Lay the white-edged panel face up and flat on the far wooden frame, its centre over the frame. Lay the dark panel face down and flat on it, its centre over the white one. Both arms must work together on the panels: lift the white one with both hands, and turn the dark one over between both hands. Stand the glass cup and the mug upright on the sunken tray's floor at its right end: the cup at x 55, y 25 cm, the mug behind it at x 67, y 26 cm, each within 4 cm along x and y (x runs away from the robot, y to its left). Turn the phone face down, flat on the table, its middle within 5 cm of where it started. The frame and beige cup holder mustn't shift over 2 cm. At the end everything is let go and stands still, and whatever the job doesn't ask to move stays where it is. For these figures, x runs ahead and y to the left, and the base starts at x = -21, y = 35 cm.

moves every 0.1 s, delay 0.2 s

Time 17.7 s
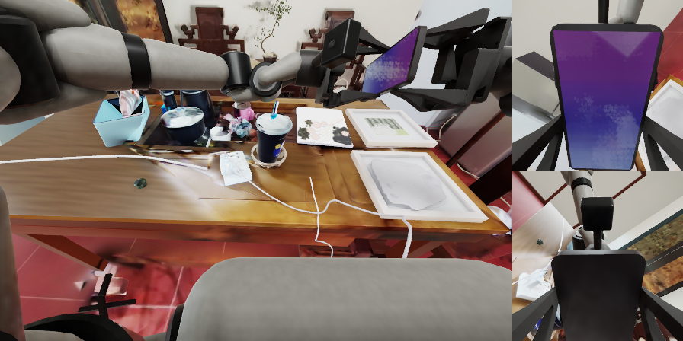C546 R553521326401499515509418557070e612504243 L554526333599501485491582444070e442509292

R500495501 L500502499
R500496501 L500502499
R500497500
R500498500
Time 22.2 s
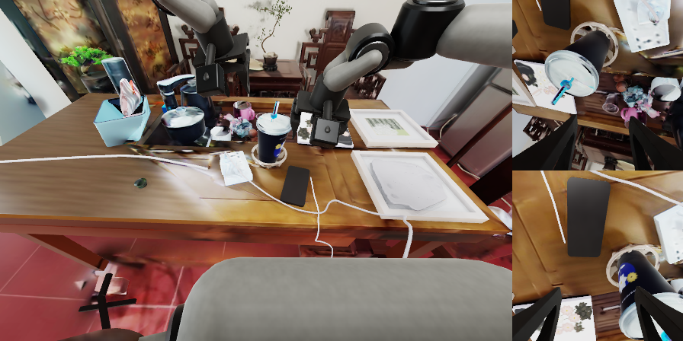C546 R531562341489598518402486515062e605509276 L490544354528592528404524517046e434494273

R509464519509494505494e505504502
R505495506
R501509498
hold
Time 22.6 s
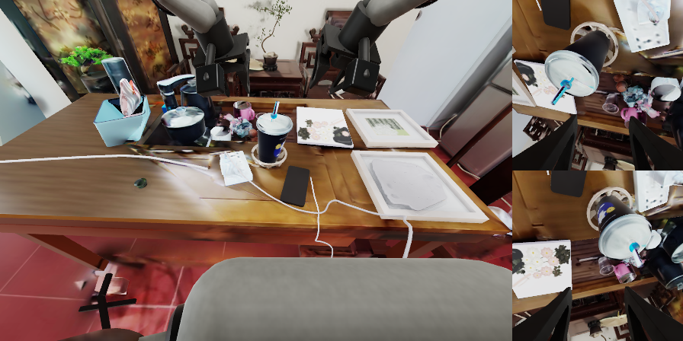C546 R535541351477591533403475500046e606507274 L490544354528592528404524517046e434494273

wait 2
B503496499
B507493499
B510489499
B513487499
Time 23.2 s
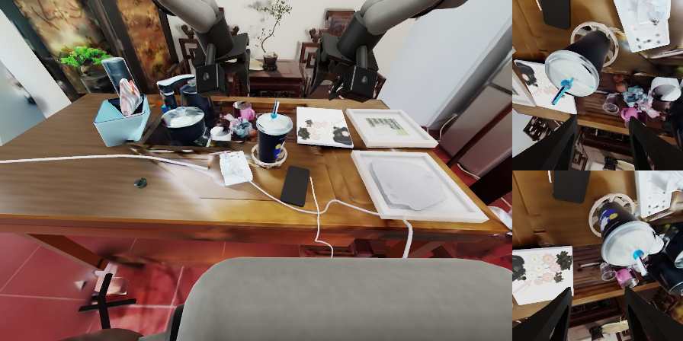C546 R535543351476592532403475501046e607508275 L490544354528592528404524517046e435494274

B513486499
B514486499
B514486499
B514486499
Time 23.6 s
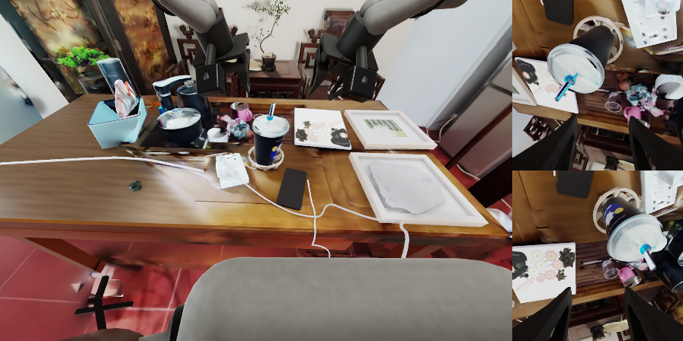C546 R535543350476592532403475501046e606508274 L490544354528592528404524517046e434494273

B514486498
B513486498
B513486499
B513486499
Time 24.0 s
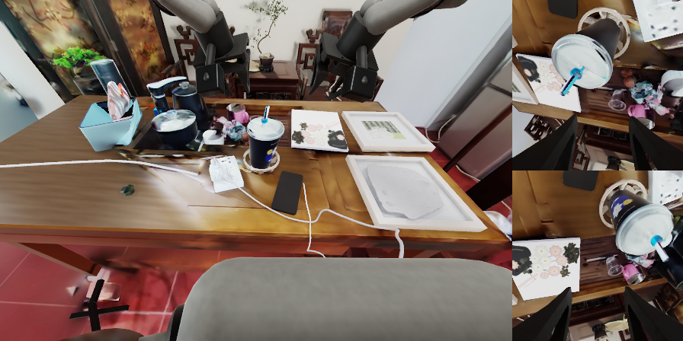C546 R540546349476592532403475500046e612511273 L495547353528592528404524517046e440497271

B514486499
B514486498
B514486498
B514486499
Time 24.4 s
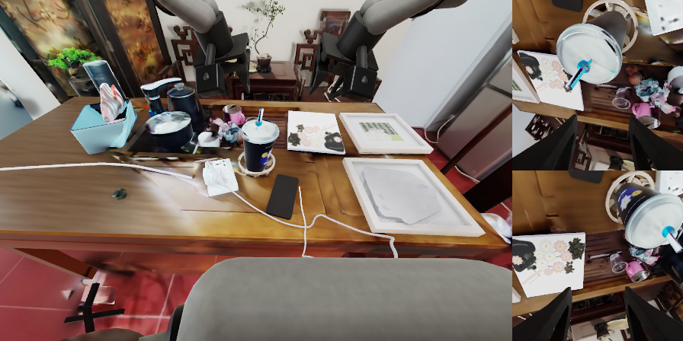C546 R533543348477592532403475501046e603509272 L488544352528592528404524518046e431495272

B514486499
B513486499
B513486499
B513486498
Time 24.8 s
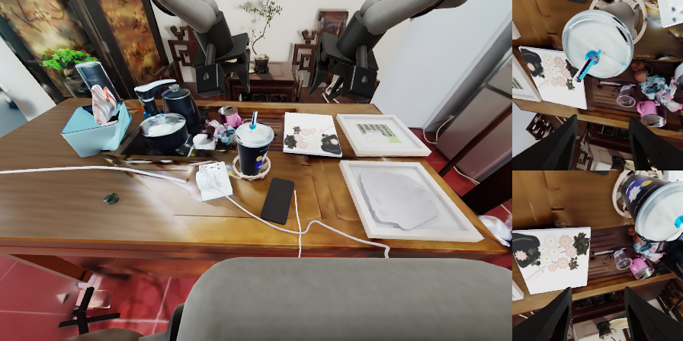C546 R537544349477592532403475502046e608509273 L492545354528592527405524518046e436495273

B514486498
B514486498
B514486499
B514486499
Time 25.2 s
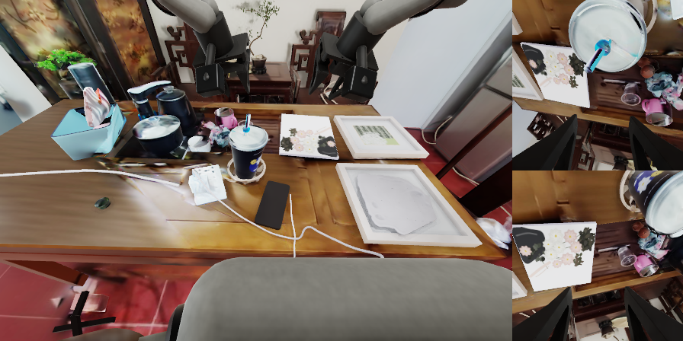C546 R535543352476592532403475501046e606508276 L490544356528592528404524517046e434494275

B514486499
B514486499
B513486498
B513486498
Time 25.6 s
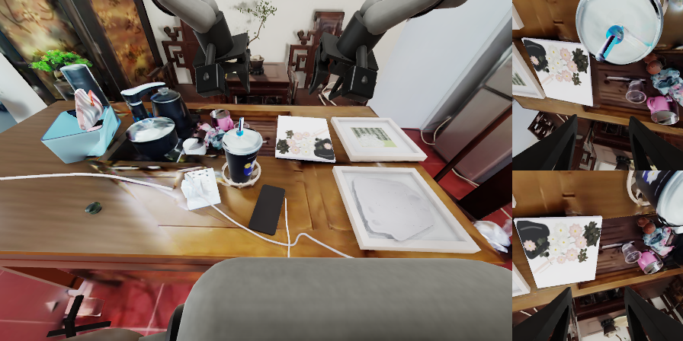C546 R537542349477592532403475501046e608507273 L492543353528592528404524517046e436493272

B513486499
B514486499
B514486499
B514486499
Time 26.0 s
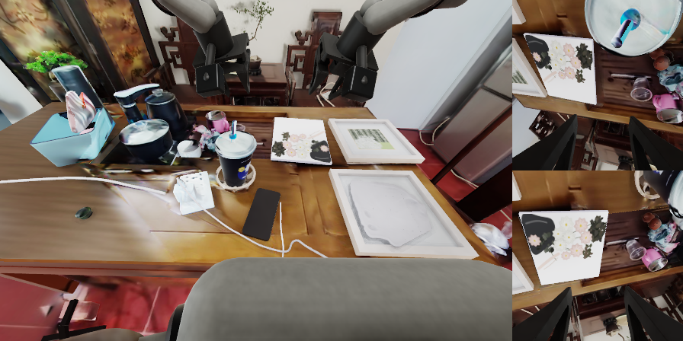C546 R535542352477592532403475501046e606507275 L490543356528592528404524517046e434493275

B514486498
B514486498
B513486498
B513486499
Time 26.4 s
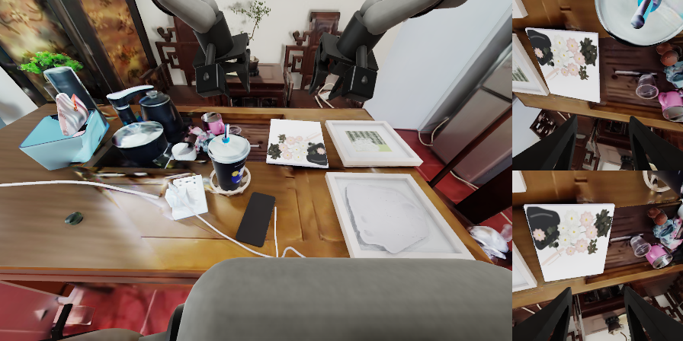C547 R536548351476592531403475500046e607513276 L490549355527592528404524516046e435499273

B513486499
B514486499
B514486499
B514486499
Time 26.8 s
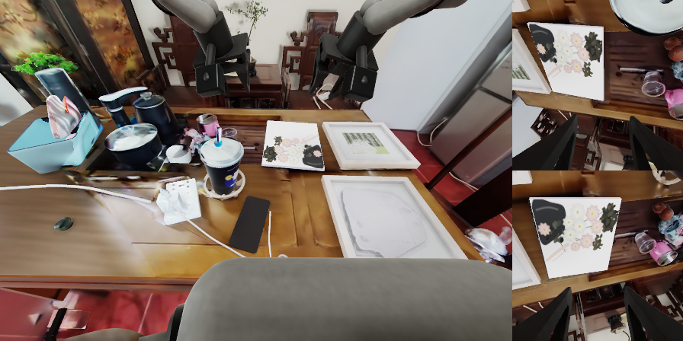C546 R536545351476592532403475501046e607510275 L491546355528592528404524517046e435496274

B514486498
B514486498
B514486498
B514486499
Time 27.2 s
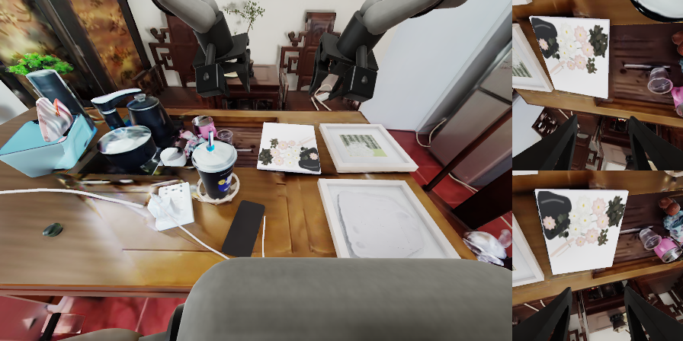C546 R536540352476592532403475500046e608505276 L491541356528592528404524516046e436491274

B513486499
B513486499
B513486499
B514486499
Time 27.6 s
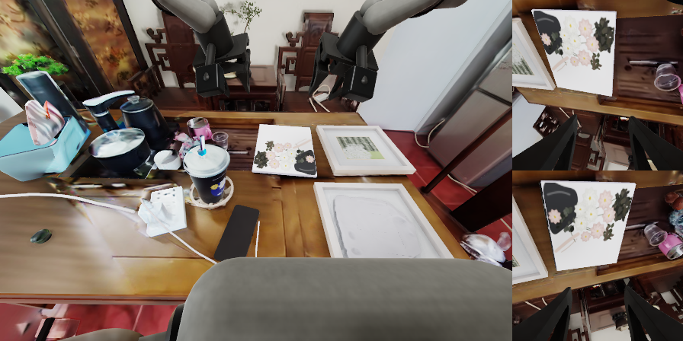C546 R536541351477592532403475501046e607506275 L491542355528592528404524518046e435492275

B514486498
B514486498
B514486498
B514486499
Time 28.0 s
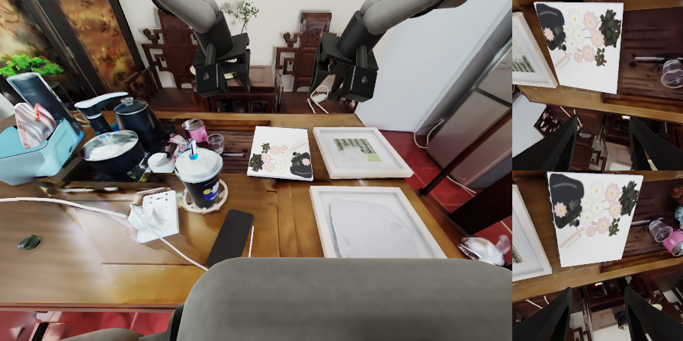C545 R536538351476592531403475500046e608503276 L491539355527592528404524516046e436489273

B513486499
B513486499
B510489499
B507493499
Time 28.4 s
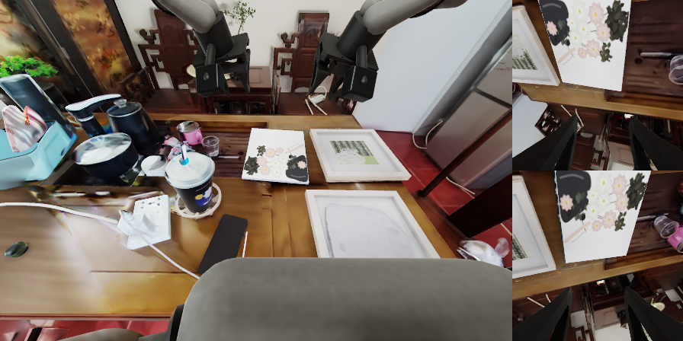C546 R535543351477592532403475501046e606508275 L490544355528592528404524517046e434494273

B504496499
hold
hold
hold
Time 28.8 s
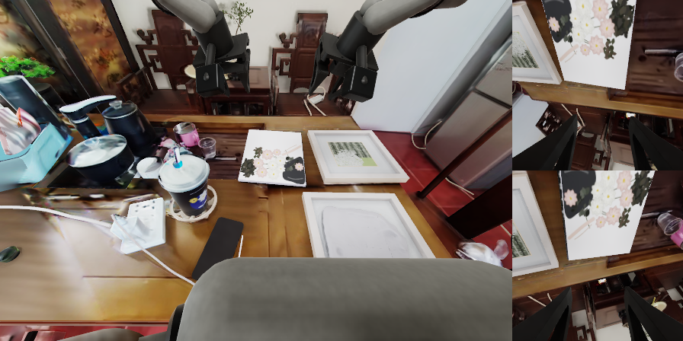C546 R532540352476592531403475500046e604506276 L487541355527592528404524516046e432492274

hold
R501522505503500500500 L501522506502501500500
R502545510506500500500 L503544512504501499500
R503561511504500500500 L503559512504501498500
R505562512503501500500e510536507 L500560511504500499500
R502557512505500501500e510539507 L500558511504500499500
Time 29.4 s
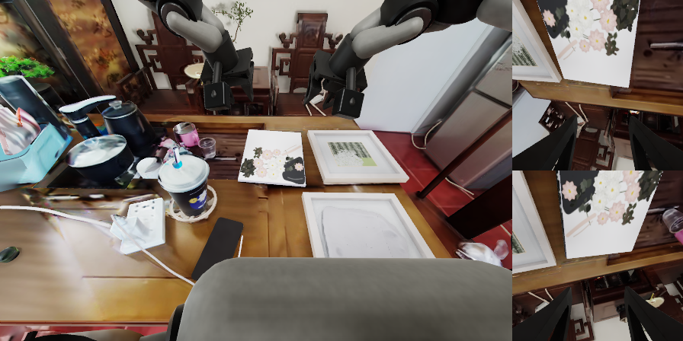C546 R538551357477590538403476498046e612511279 L495551361529590533405524520046e436496278

R501558510505500501500 L502557512504501499500
R503559510504501501500 L503559511504501499500
R501558510504500501500 L505559510504501499500
R499545506e501535505 L506545505
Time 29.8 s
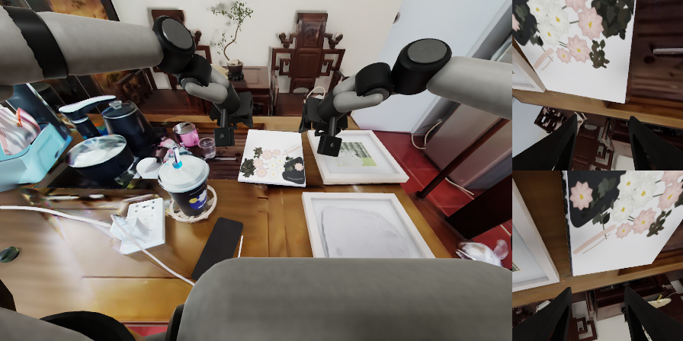C546 R540574363478586546403477497046e615525281 L495574367530586541405523521046e433506283

R497531502e499529504 L503531502
R499513502 L500514503
R499504500 L499503502
hold
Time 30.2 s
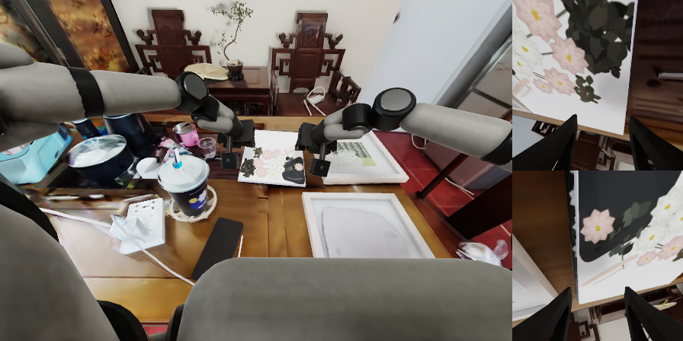C546 R540590365477585548403475497046e615536282 L496590369532585542406524523046e432514287

hold
hold
hold
R503512507 L500512507
R506524513 L500524514500501500500
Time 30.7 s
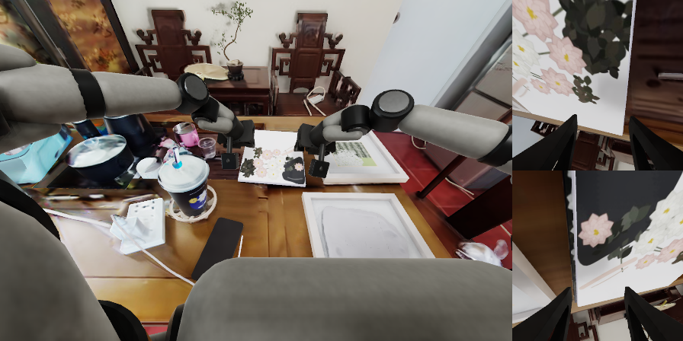C546 R540590365477585548403475497046e615538283 L496590369532585542406524523046e433515288

R503524507 L501524509
R498516500 L503516501
R495508498 L503507500
R495506499 L502504501
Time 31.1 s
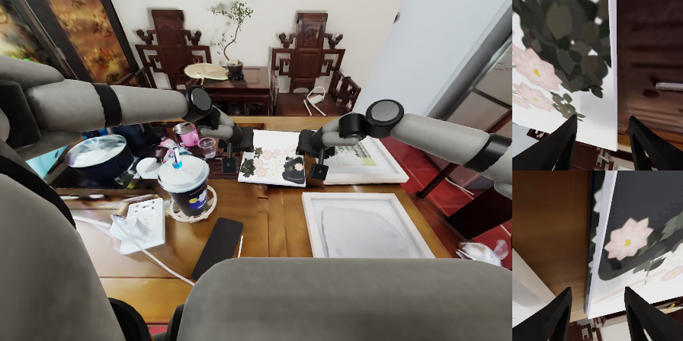C546 R542598369478585548403476498046e614541284 L496599373532585541406524523046e434519291

R491505499 L506502500
R486504499 L510501499
R483502499e494513506 L513501497
R485501500e494513506 L514501497
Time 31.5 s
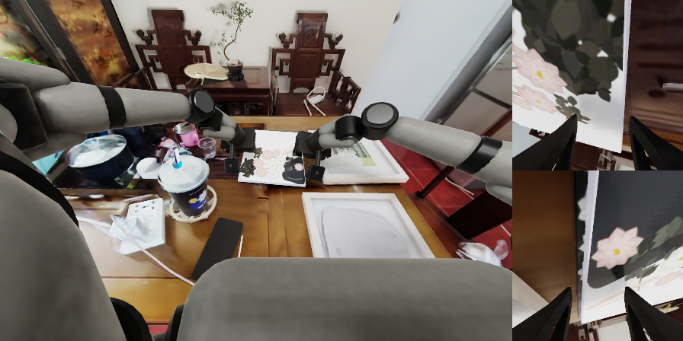C546 R539599369477584548403476496046e613543285 L498599373532584543406524524046e435520292

R486500499 L515500496
R485498498 L517498495
R486494498 L517494494499502498500
R487490497500499503500 L517490493499503498500
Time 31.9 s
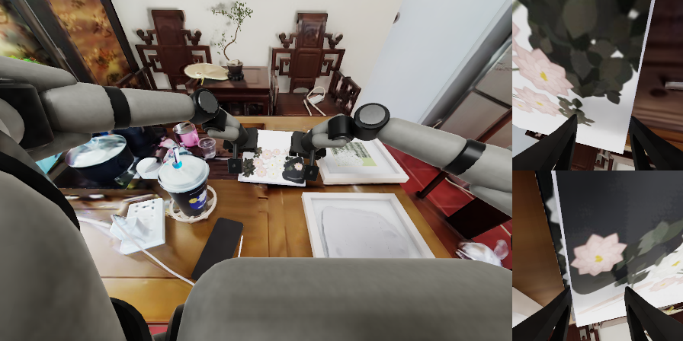C546 R537600371480585549402479498046e611547287 L498599374529585544405521522046e435520293

R487479496500498503500 L517481492498503497500
R486468496500498503500 L517469494499503497500
R486460497501498504500 L516463496500503498500
R486459497501497504500 L517460498501503497500
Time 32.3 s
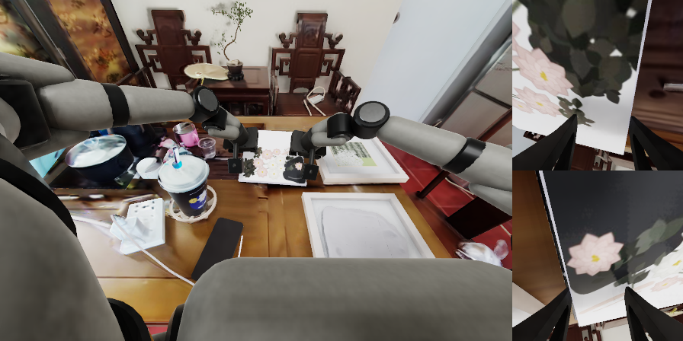C546 R538597370482586548402479500047e611546287 L498597373528586542405521521046e436518292

R487474496500497503500e499496503 L517473497500503497500
R486487496500497503500e498503502 L517485496500503497500
R485496494499497504500 L516493495499503498500
R485499492498497504500 L516494494499503497500
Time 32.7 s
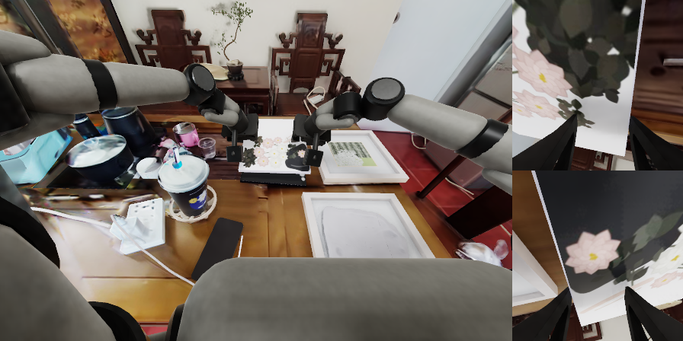C546 R538586372482585550402480500047e612541288 L498588374529586543405521521046e436514290

R485497493499497503500 L516494495499503497500
R485497493499497503500 L516493495500502497500
R485497493499497504500 L516493495500502497500
R485497493499497504500 L516494495499503497500
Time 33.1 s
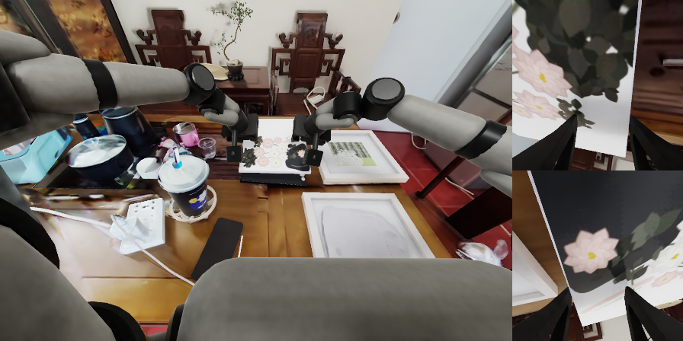C546 R538586372482585550402479500047e611542288 L498588373528586543405521521046e436513290

R485497493499497504500 L516494495499503497500
R485496493499497504500 L516494496499503497500
R506496495499496504500 L537494497499502497500
R526497497498495504500 L557495498499501497500
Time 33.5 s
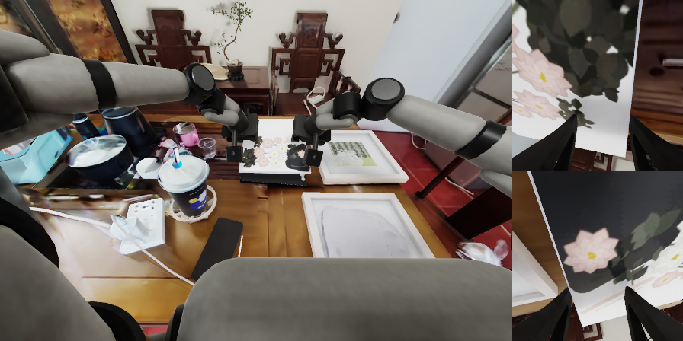C546 R538586372482585550402480500047e612541287 L498588373528586543404521521046e436514291

R542498501498496503500 L572494497499502497500
R542499501498497503500 L573494496499502497500
R539498501499496503500e510500487 L569493498499501497500
R538498501499496503500e508504489 L569493498499501497500
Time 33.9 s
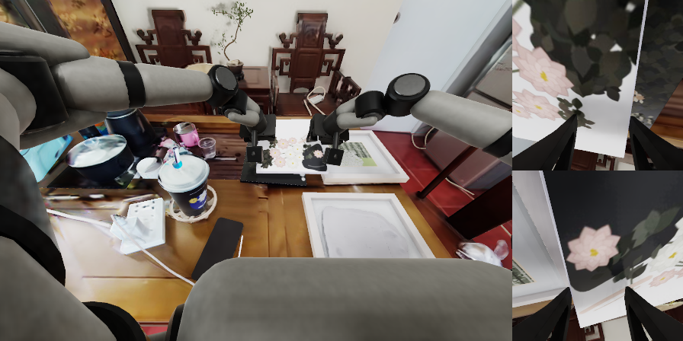C546 R553587372480586548402479497047e616538282 L513589374526587542404520518046e443515297

R538502500498496503500 L569493498499501497500
R538504499498496503500 L569493496499501497500
R539500502498496503500 L569493496499501496500
R539499502498496503500 L569493495498501496500
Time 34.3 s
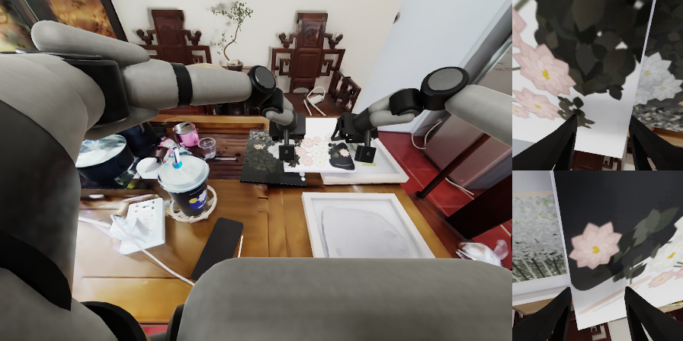C546 R573587374479586546402479494047e619537278 L534589376524587543403520515046e455519305

R538498504499496503500e499515503 L568494495498500497500
R536499504499496504500e497519506 L567494495
R530506502499497504500 L560497494498501497500
R524510501498497504500 L554499494499501498500
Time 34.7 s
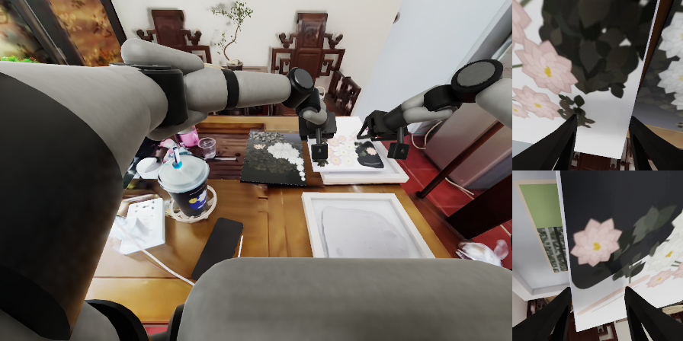C546 R595586376478587544402480491047e620540278 L556589378524587543403521512046e471523310

R506516501499496505500 L538508494
R494520502500497504500 L525515492499502497500
R485515502501497505500 L514513493499501497500
R485513501500497505500 L513508492499502497500
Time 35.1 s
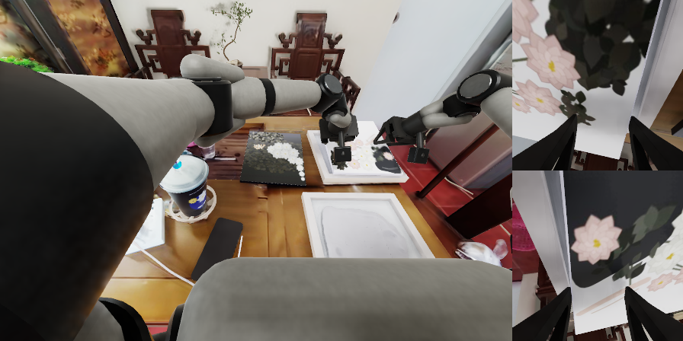C546 R609592376479588542402481491047e619544279 L569593378523587543403520511046e484527312

R491507500500498504500e500497500 L509502492500503497500
R496504501501498504500e500494500 L504500492500503497500
R502499501501498504500 L496498493499502498500
R510499500500498502500 L489498495
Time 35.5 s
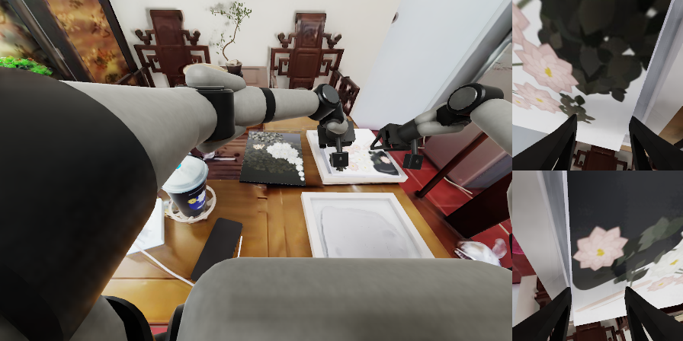C546 R608597377477588542403479490047e618546280 L569597378524587543403522511046e484529312

R506481500 L486483497499500499500
R500464501 L485465500499499499500
R474465499501500501492 L468467500497497496507
R459477497500502500492 L452477498494496492507
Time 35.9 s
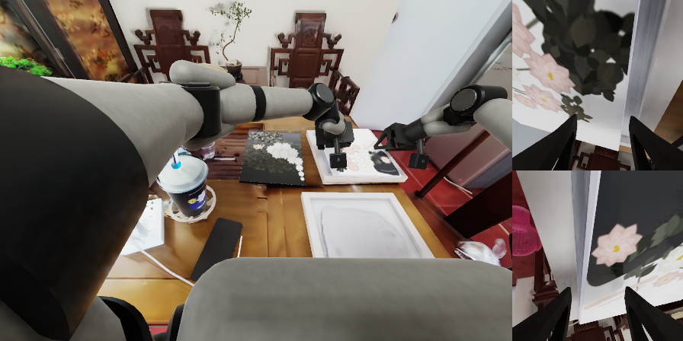C546 R610595376473587541404476489047e618544280 L567594375528587540404525513046e478527311

R444495490497501501488 L435489499492494490512
R442505487496502500492e503487494 L429493499492493490509
R442501489497503500489e501486496 L433495495491494489512
R444493491498503499493 L435498492491494489508
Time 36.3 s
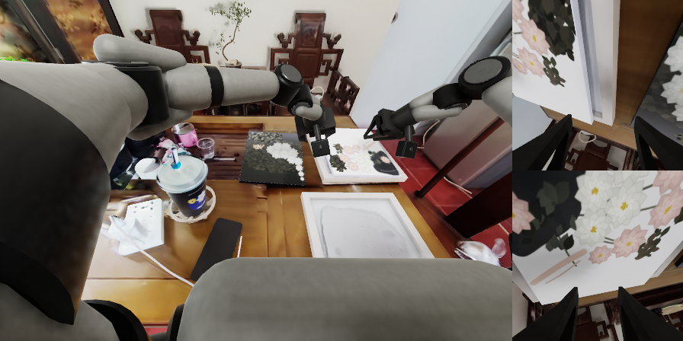C546 R592587375474588541403476491033e619540279 L549585373536586535407537505057e461521307

R443492494499502499488 L434502492491494489512
R441498492498502500492 L434507491490494489509
R439502492498502501490 L435511491490494489512
R437504490498502501493e489522515 L437513491490494489509
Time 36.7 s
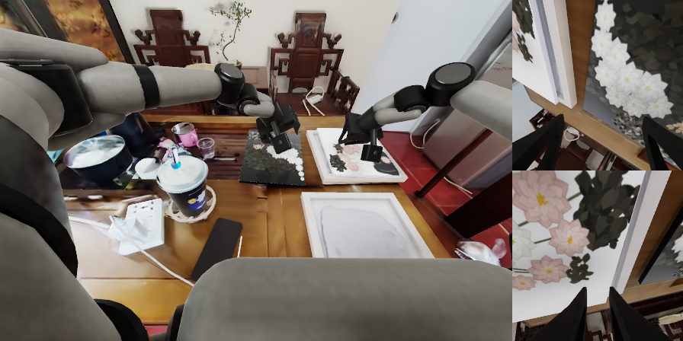C546 R570587371478590538403478496018e618537280 L524583371548583529415552494072e442519298

R437505491498502501488e485528517 L436515492490494489512
R435509489497502502493 L436515492491494489509
R460508491 L462508496495496493505
R485501495 L487500500499498498500
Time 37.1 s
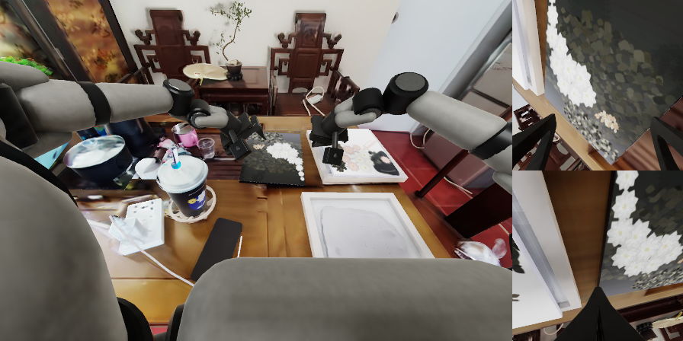C546 R546589368480590538402478501000e614544285 L499590366560578521425563481086e432520290

L504496500
R503499501 L505494501
R502499501 L503495501
L502495501
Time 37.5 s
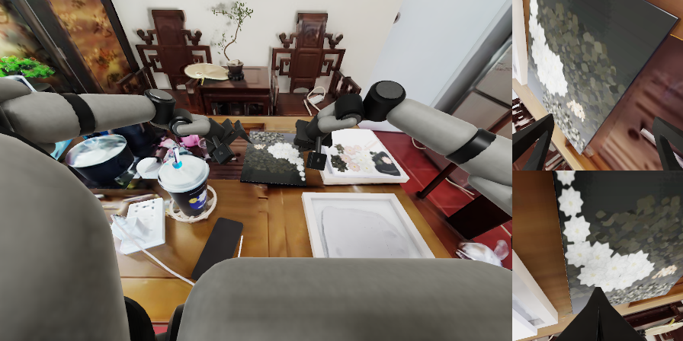C546 R538590366478591536403477500000e611547288 L492593365562576520428565476088e429522288

L501496501
L501497501
L501498500
hold
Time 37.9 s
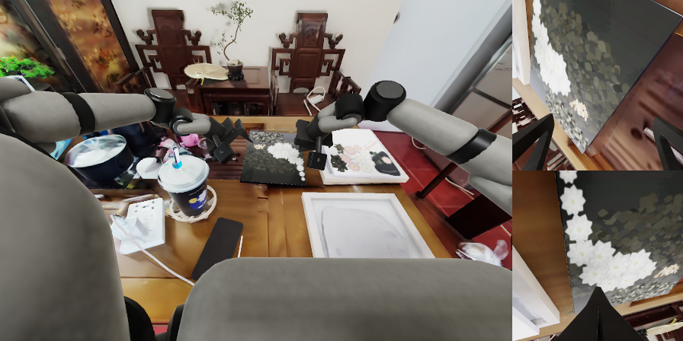C546 R538590366479591536403477500000e611547288 L492592366562576520428565476088e429522288

hold
R503512503 L514510500
R506525506 L528522501
R505528504 L533529502
R498522498 L528534500
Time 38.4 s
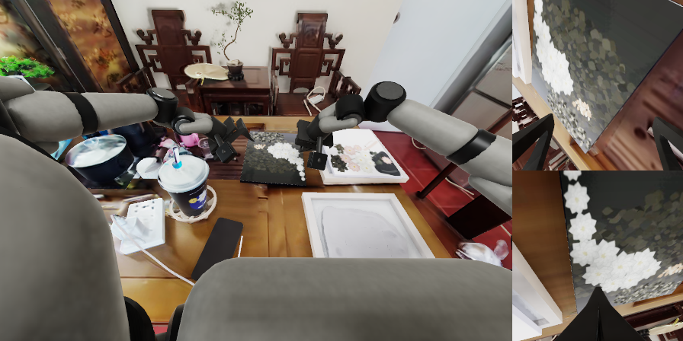C546 R540593367480591536403477502000e611548288 L495592367562575522428566477088e430523289

R496514498 L518530501
R496511498 L514525500
R497510498 L505505501
R497507498e498509499 L499491500
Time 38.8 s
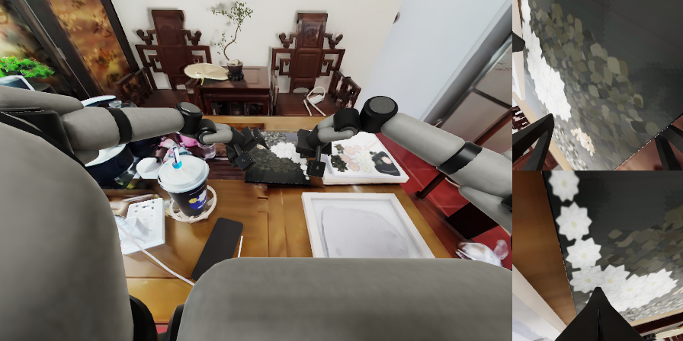C546 R541600368480591537403477503000e610553287 L506601369563575521428566478088e434529294

R498505497e499508499 L498478497505502496500
R498506496 L500466496511504492500
R500504496 L500464496513504491500
R500501496 L501465495513504492500
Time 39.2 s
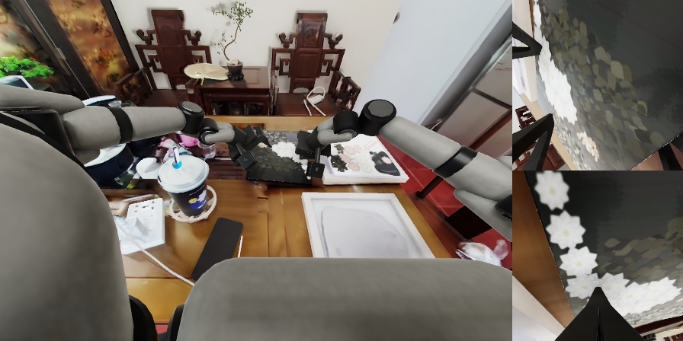C546 R541601369479590537403476503000e610555287 L508597368567571523431570483089e434528293

R500495496 L504464495514504491500
R500489496 L506463496514504490500
R500492496 L502478499508502494460
R499496498 L498491502503499499460
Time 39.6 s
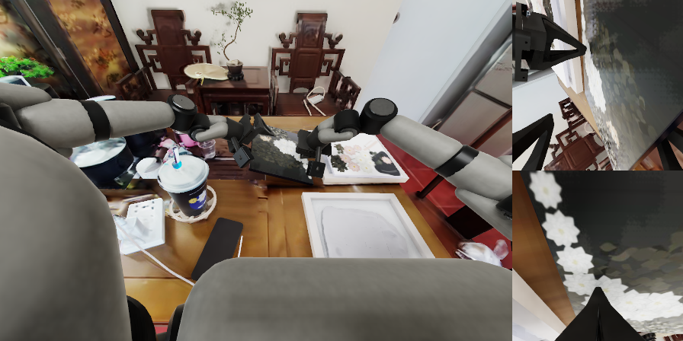C546 R541600368479591537403476503000e610554287 L510583365577557530440580502089e429524288

R498498498 L498497502501499500460
R497500497 L499498501500500500460
R498500497 L499499501500500500461
R497500497 L499498501500499500478
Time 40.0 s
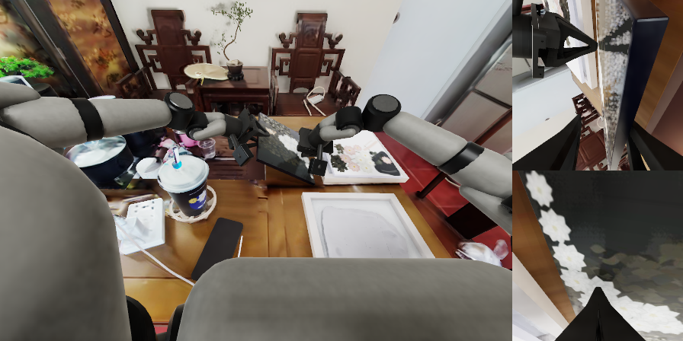C546 R542598369479591537403477503000e611553287 L510580365579553532443582506031e428523287

R497501497 L500499500500500501490
R497501497 L500500499500500501490
R498501497 L500500500500500501490
R514483491496499509514 L497485497497501497490
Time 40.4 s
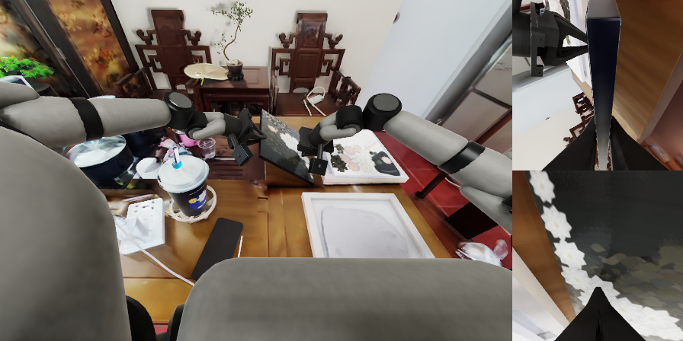C546 R542598369479591537403477502000e611552286 L510579366579552532443582506011e428523286

R529464484492499517511 L494470494495501494490
R541454489493501519517 L492462495494501493491
R538456492493502518509e517473480 L491460499495500492491
R525461491492501519511e510483487 L494464496494501490491
